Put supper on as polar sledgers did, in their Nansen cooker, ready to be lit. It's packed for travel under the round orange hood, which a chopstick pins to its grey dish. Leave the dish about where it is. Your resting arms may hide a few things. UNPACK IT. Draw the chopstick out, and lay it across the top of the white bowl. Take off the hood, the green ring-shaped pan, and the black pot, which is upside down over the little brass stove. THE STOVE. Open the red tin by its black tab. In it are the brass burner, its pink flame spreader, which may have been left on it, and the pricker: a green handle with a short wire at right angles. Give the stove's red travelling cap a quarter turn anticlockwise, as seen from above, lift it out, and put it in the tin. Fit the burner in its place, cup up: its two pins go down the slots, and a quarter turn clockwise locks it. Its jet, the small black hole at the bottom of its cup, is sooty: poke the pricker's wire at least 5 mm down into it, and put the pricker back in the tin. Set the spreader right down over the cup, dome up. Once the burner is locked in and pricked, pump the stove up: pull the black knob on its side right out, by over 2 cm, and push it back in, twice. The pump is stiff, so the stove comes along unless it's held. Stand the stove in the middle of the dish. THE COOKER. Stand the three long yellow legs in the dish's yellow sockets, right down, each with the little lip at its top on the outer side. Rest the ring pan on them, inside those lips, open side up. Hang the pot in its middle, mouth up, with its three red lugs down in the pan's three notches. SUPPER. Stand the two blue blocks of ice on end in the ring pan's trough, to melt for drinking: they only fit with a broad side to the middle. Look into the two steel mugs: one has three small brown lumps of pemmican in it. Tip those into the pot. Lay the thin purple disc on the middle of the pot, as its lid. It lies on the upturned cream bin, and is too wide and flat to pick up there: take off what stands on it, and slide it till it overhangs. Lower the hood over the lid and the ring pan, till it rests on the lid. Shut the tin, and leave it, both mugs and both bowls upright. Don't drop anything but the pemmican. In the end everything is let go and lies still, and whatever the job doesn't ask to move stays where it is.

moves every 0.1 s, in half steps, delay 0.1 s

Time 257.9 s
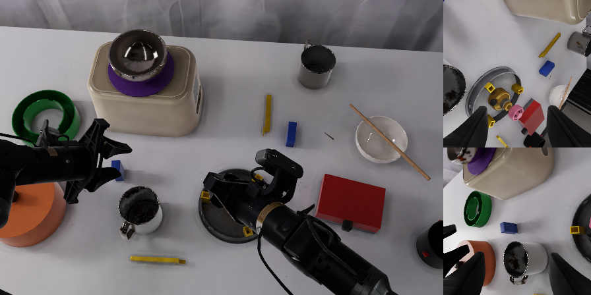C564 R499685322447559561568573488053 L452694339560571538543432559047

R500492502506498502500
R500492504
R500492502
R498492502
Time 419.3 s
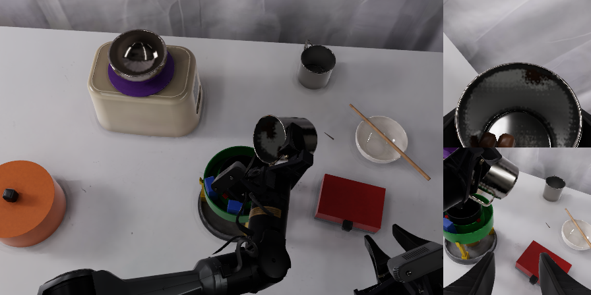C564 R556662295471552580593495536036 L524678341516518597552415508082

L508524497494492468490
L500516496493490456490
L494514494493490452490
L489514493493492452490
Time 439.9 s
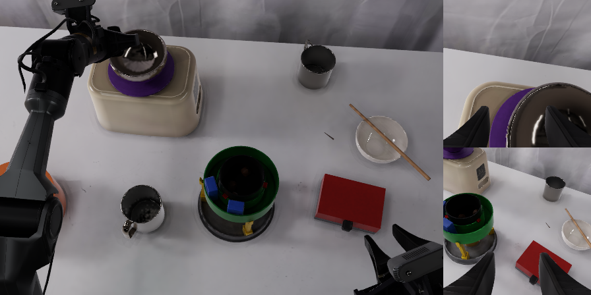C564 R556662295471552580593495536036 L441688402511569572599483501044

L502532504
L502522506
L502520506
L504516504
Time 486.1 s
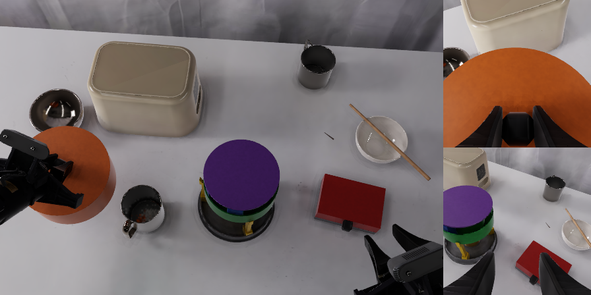C564 R556662295471552580593495536036 L431685334526568568590508457024

L562454504506516502490
L576448503506518502490
L556458502506512502490
L556460504506512500490
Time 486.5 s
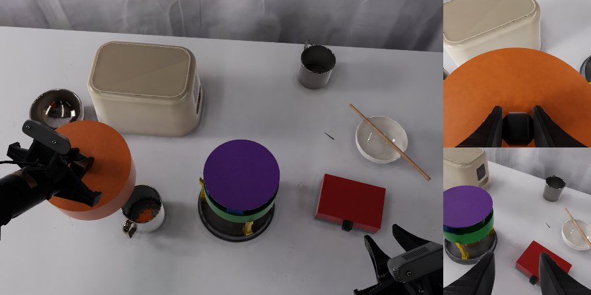C564 R556662295471552580593495536036 L442680334533568565585508448024

L565460506504514500490
L577456507504516500490
L557466506504512500490
L557466506504510498490
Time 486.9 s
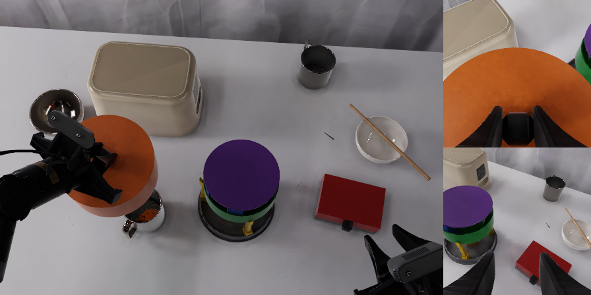C564 R556662295471552580593495536036 L453675334539569561580507441024

L567464505502512498490
L579460507502512498490
L559466506504508498490
L559468508504508498490
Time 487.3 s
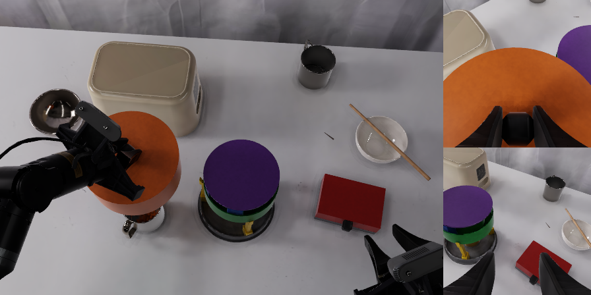C564 R556662295471552580593495536036 L464672334544570556576505435024

L569468507504508498490
L583466506502510498490
L561470506504506498490
L561472508504504498490
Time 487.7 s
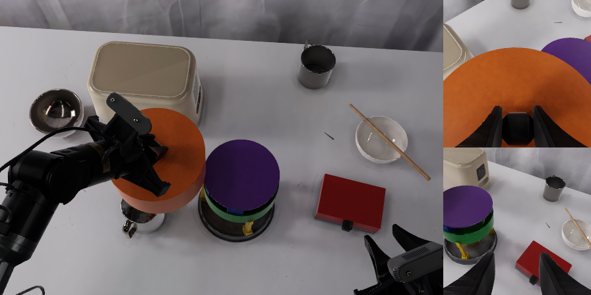C564 R556662295471552580593495536036 L475670334547571552572503431024

L569474507504504498490
L583472508502506498490
L561474506
L563478508504502496490
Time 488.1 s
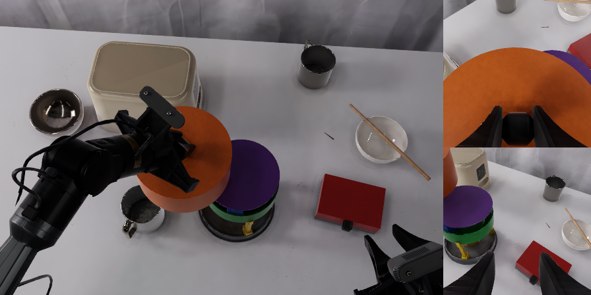C564 R556662295471552580593495536036 L487669335548573548570501428024

L569482507504500496490
L575482507504500496490
L565482506504500498490
L551486507504498498490
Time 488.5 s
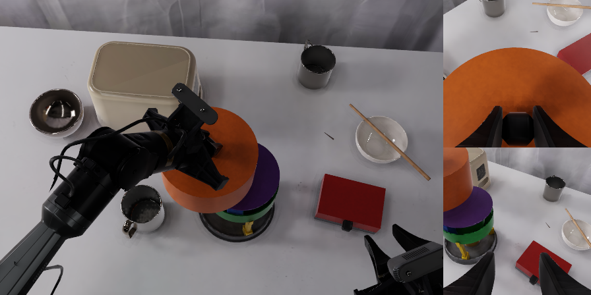C564 R556662295471552580593495536036 L497670335548575546569499428024

L541488507506498496490
L535488508506498496490
L530486506508498495490
L528480506510500495490
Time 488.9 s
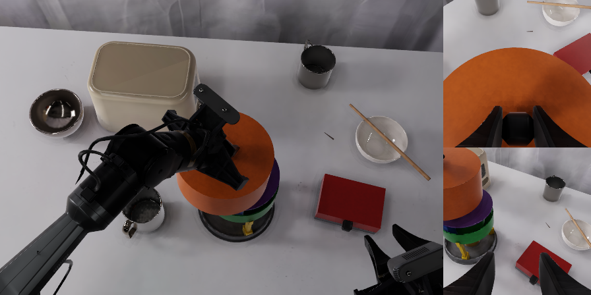C564 R556662295471552580593495536036 L503672335547576544570498428024

L524480506510500495490
L525478508510500493490
L525480508508500493490
L525478508510500493490
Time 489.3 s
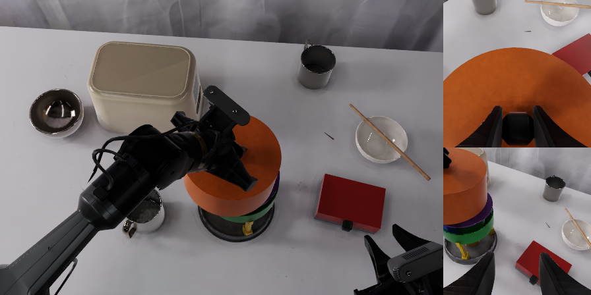C564 R556662295471552580593495536036 L506673335547577544570498429024

L519476507510500493490
L512474505510500493490
L509472507512500493490
L509472507512500493490
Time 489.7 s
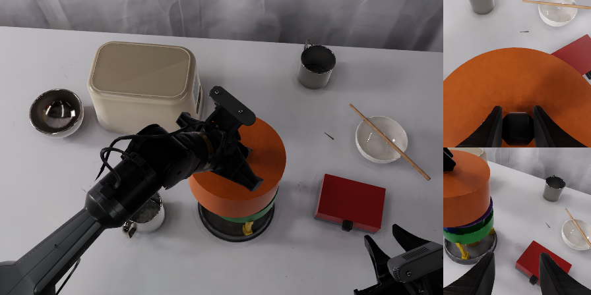C564 R556662295471552580593495536036 L507674335546577543570498429024

L509472507512500493490
L508472505512500493490
L508472505512500493490
L508472505512500493490
L509472507512500493490
L509472507512500493490
L509472507512500493490
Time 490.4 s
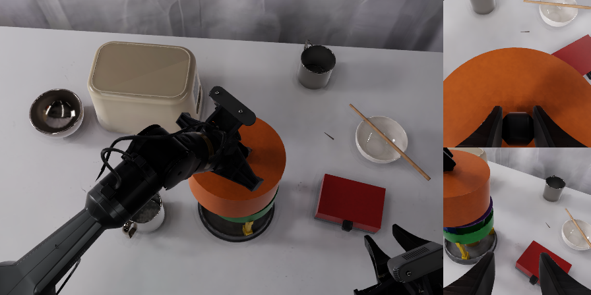C564 R556662295471552580593495536036 L507674335546577544571498429024

L508472505512500493490
L508472505510502493490
L508472505510502493490
L509472507512502493490
L509472507510500493490
L507472508510500493490
L508474505512502493490
L506474506512502495490
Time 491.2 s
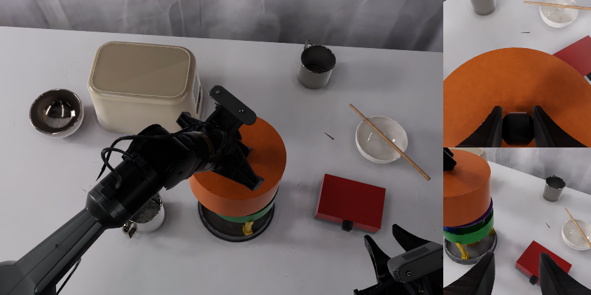C564 R556662295471552580593495536036 L507673336546577544571498429024

L506474506510502495490
L506474506510500493490
L506474506510500493490
L506474506510502495490
L506474506510502495490
L506474506510502495490
L506474506510500493490
L506476506510500493490
L506476506510502495490
L506476506510502495490
L506476504510502495490
L506474504510500493490
L506474506510500493490
L506476506510502495490
L506476504510502495490
L506476506510502495490
L506474506510500493490
L506474504510500493490
L506474506510502495490
L506474506510502495490
L506474506510502495490
L504476504510500495490
L504476504510500493490
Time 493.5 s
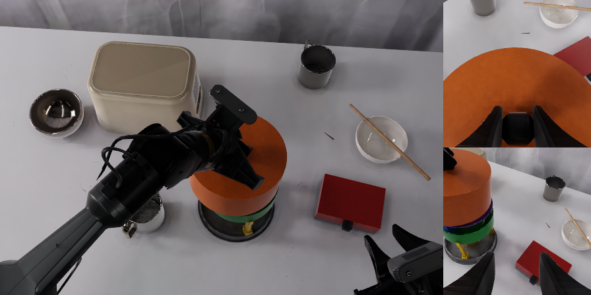C564 R556662295471552580593495536036 L507673336546577544571498429024

L506476504510502495490
L506476504510502495490
L504476504510502495490
L506476504510502495490
L506476504510502495490
L504476504510500493490
L506476504510500493490
L511476507515504489490
L517478509519506483490
L517480509519504485490
L515478507517504487490
L508474505515502489490
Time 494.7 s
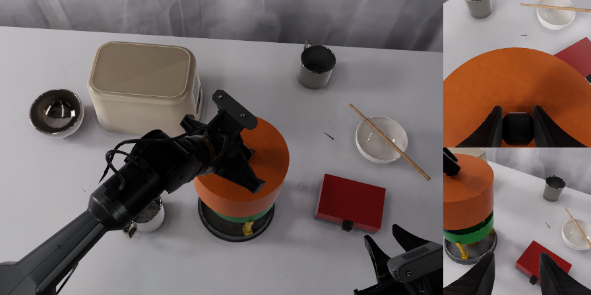C564 R556662295471552580593495536036 L509677336549575545569498428024

L504468506513502489490
L506464506513500489490
L506462506513500489490
L506464504513500491490
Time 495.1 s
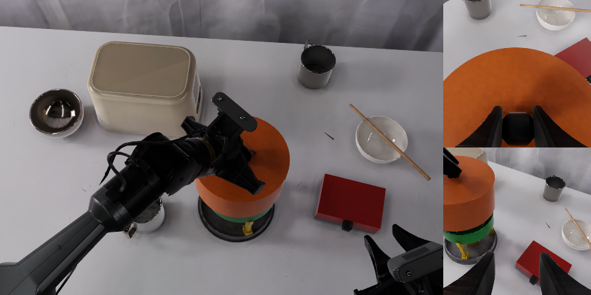C564 R556662295471552580593495536036 L509677336550574545569498428024

L504464506513500491490
L504464506513500491490
L504464506513500491490
L504462506513500491490
L504462506513500491490
L504464506513500491490
L504462506513500491490
L504462506513500491490
L504462506513500491490
L504464506513500491490
L504462506513500491490
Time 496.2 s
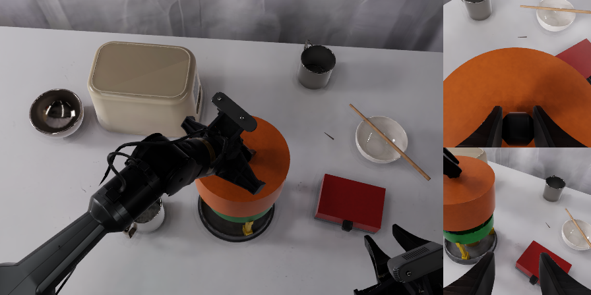C564 R556662295471552580593495536036 L509677336550573546569498428024

L504468504510500493490
L502476502508502495490
L502476502508502495490
L502478502508502495490
L502478502508500495490
L502476502508500495490
L502478502508500495490
L504478502508500495490
L504478502508500495490
L504478502508500495490
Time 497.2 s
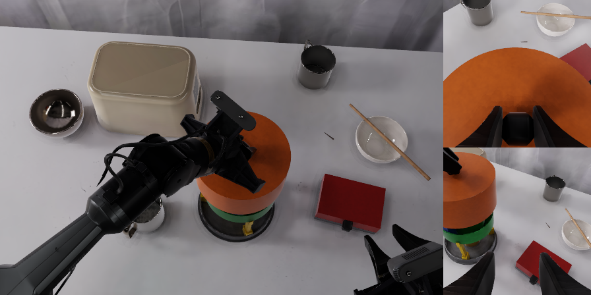C564 R556662295471552580593495536036 L509676337551572547569498428024

L504476502508502493490
L504486502506502494490
L502494502506502496490
L504502504504502496490
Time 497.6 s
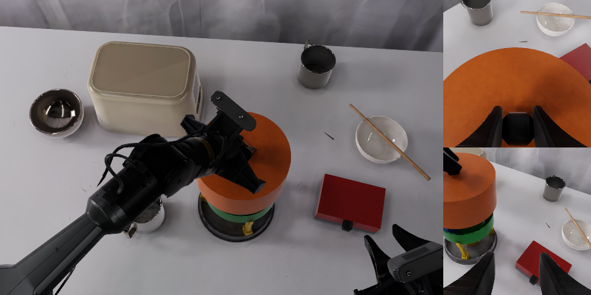C564 R556662295471552580593495536036 L509676336551573546569498428024

L504506504
L509508507502502498490
L511510511500500500490
L511514515498500502490
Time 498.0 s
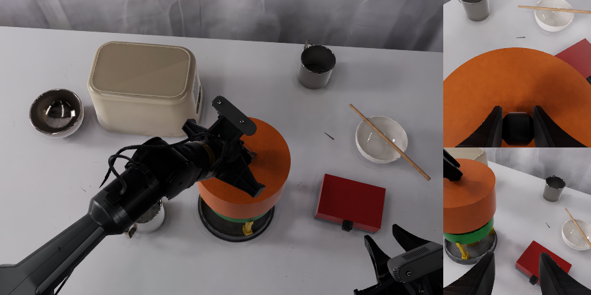C564 R556662295471552580593495536036 L510680336551574545568497427024

L511514515
L507508512500500500490
L507504510500500500490
L507502510500500500490
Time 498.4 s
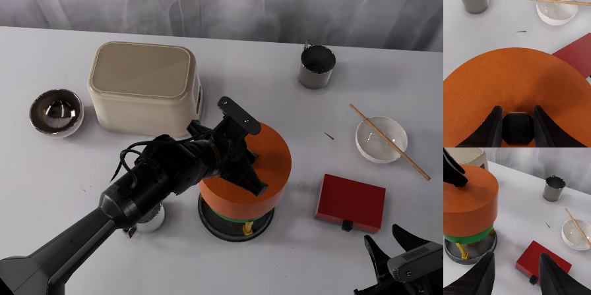C564 R556662295471552580593495536036 L511684337549576543569497427024

L507504510500500500490
L505500508
L505502508
L504502506502500500490
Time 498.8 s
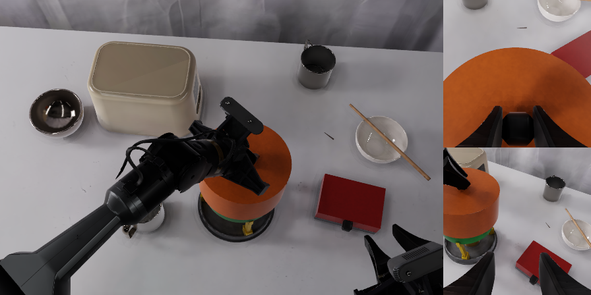C564 R556662295471552580593495536036 L511686338548577542569497427024

L504502506
L504498506
L502494506
L502492506
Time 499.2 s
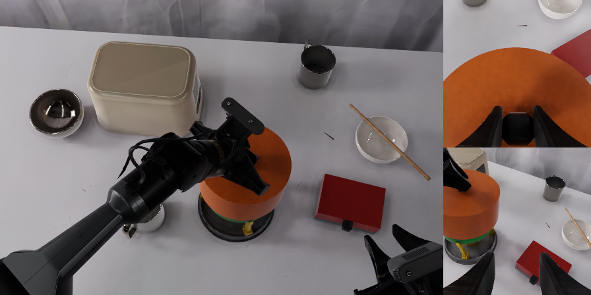C564 R556662295471552580593495536036 L511687338547578541569497427024

L502492504
L504492504
L504492506
L502492506
L502492506
L502492504
L504492504
L504492504
L502492506
L502492506
L500496506
L500502506
L498506506502500498490
L499506508
L501504510
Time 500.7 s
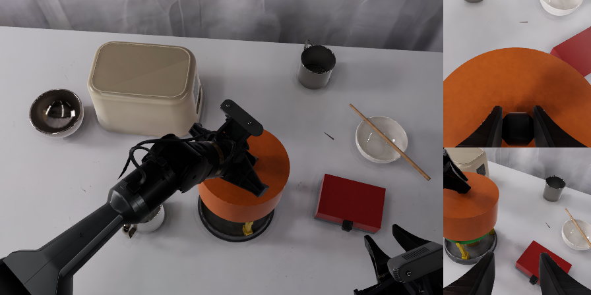C564 R556662295471552580593495536036 L510689338547579540569496428024

L503506508
L505506508
L505508508
L505502508
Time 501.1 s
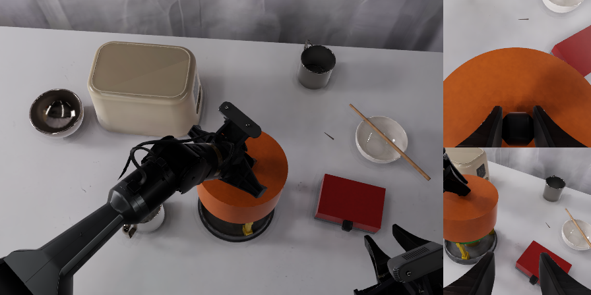C564 R556662295471552580593495536036 L510691338547579540569496428024

L507496508
L505492508
L504492506
L505490508
L505492508
L504492506
L504490506
L505490508
L504492506
L504492506
L505490508
L505490508
L504492506
L502494504504500498490
L500496502
L500496502506500498490
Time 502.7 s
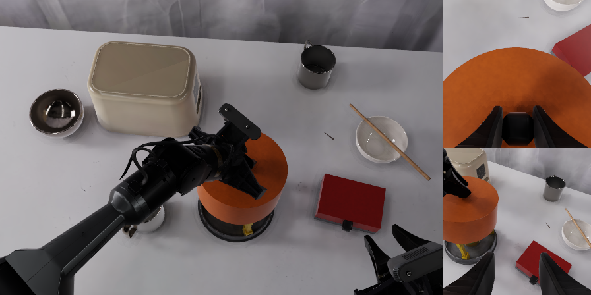C564 R556662295471552580593495536036 L510692338547579540569496428024

L500498502508502497490
L500494502508502495490
L500492502510502493490
L500490502512500493490
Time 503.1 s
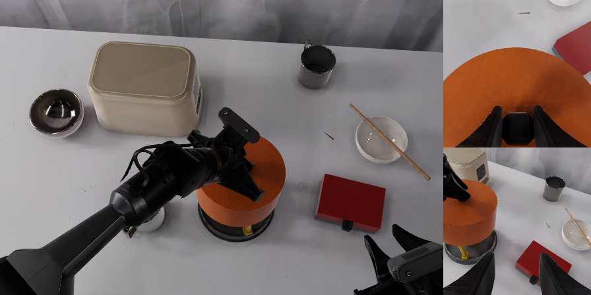C564 R556662295471552580593495536036 L509695337546579540569496428024

L502492502511500491490
L502492502511500491490
L500496502511502491490
L502500502511500491490
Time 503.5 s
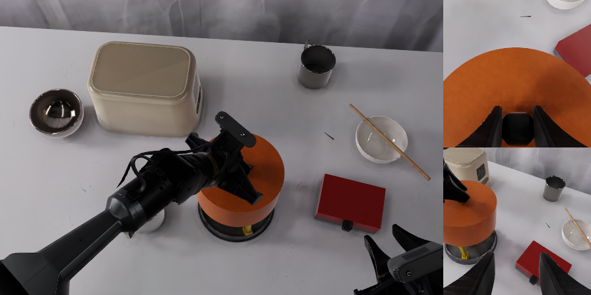C564 R556662295471552580593495536036 L509696337548576543569497428024

L502502500510502493490
L502504500510500493490
L500506502508500495490
L500504502508502497490
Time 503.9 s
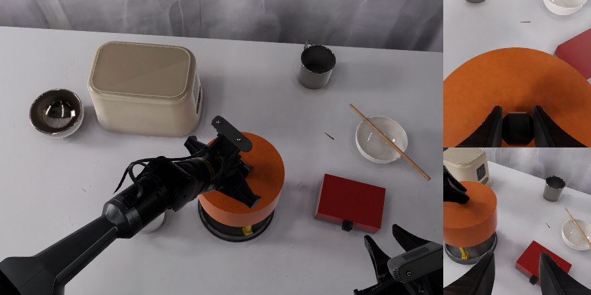C564 R556662295471552580593495536036 L509696337551573546569497428024

L502504502
L502504502
L500504504
L500504504
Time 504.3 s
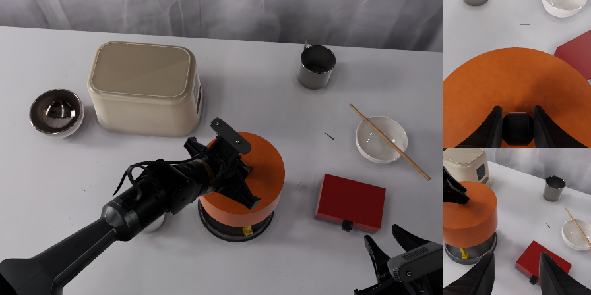C564 R556662295471552580593495536036 L509696337552572546569497428024

L500504504
L502504502
L502504502
L502504504
L500504504
L500504504
L500504504
L502504502
L502504502
L500504504
L500504504502500500523
L500504504502500500523
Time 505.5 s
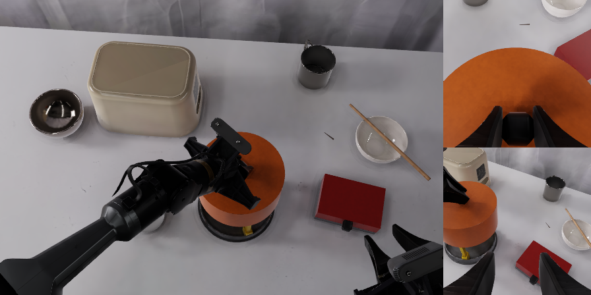C564 R556662295471552580593495536036 L509696337552572546569497428027

L502504502502500500518
L500504502
L500504502
L500504502
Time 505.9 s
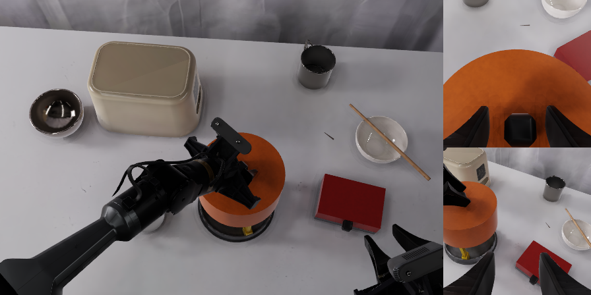C564 R556662295471552580593495536036 L509696337552572547569497428045

L500504502
L498468498
L496432496
L474428476502500500513
L455438459502500500513
L446458450500500502506
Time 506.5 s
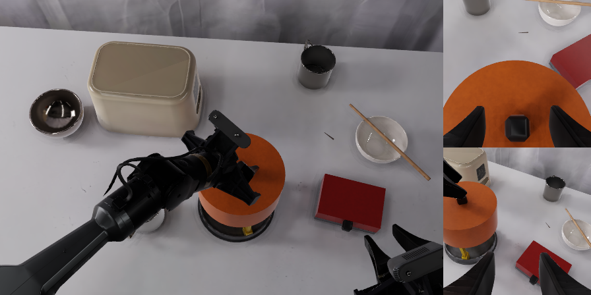C564 R556662295471552580593495536036 L507685334553570547569497427057

L459482463
L464492468498500504512
L466496470498500504512
L466496470500500504506
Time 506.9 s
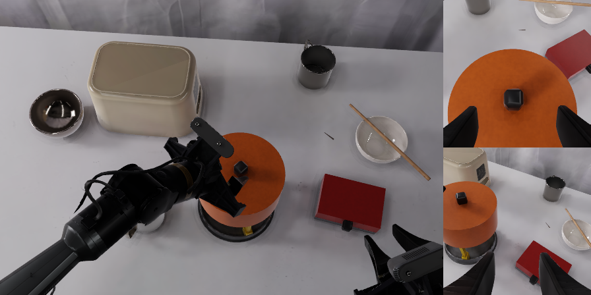C564 R556662295471552580593495536036 L501682328553571547568497427069

L470494474
L475496480
L479500483
L481500485
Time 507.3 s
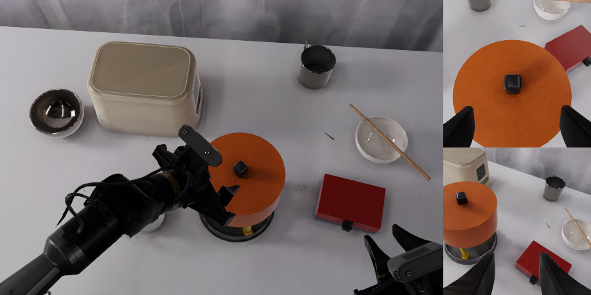C564 R556662295471552580593495536036 L498680325553570547568498427069

L481502485
L481500487
L481500487
L485502491
